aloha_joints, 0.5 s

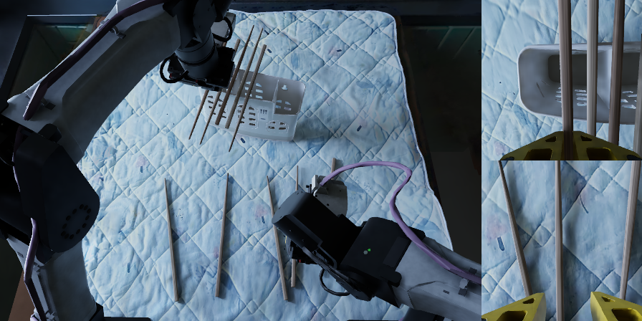R joints 54 65 31 -36 15 57, 169 -104 59, 41 12 -90, -7 -99 -16, 28. L joints -27 115 111 -68 -5 -12, 409 69 175, 30 -5 -95, -24 -97 -3, 5. Camera -1 0 698, 44 2 -90, 1 -100 -2
[-0.469, 2.012, 1.929, -1.191, -0.093, -0.205, 0.05, 0.934, 1.136, 0.544, -0.625, 0.267, 0.990, 0.30]

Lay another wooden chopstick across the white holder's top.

[-0.455, 2.055, 1.962, -1.193, -0.064, -0.185, 0.03, 0.950, 1.460, 0.612, -0.537, 0.293, 1.009, 0.30]
